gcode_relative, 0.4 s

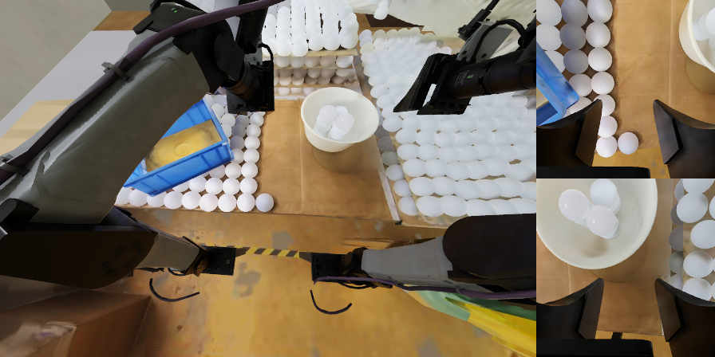R 404 -343 272, 68 8 -73, -1 -99 -11, 62. L 397 64 261, 66 -10 -74, -3 -99 11, 61. Camera 56 6 564, 40 4 -91, 6 -100 -2

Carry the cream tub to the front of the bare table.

T1 G91 G1 X23.9 Y-13.4 Z-9.7 A1.4 B-2.5 C-0.6 S57.3
T2 G91 G1 X24.5 Y-37.2 Z-9.4 A-1.6 B-2.8 C0.5 S60.9
